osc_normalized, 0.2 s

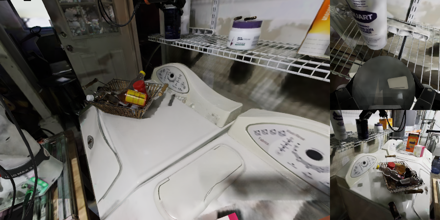R 776 105 415, 63 23 -74, 34 -94 0, 88. Camera 277 -535 440, 43 67 -61, 82 -57 -4

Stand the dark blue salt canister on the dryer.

[-0.010, -0.005, 0.000, -0.010, -0.005, 0.000, -0.10]
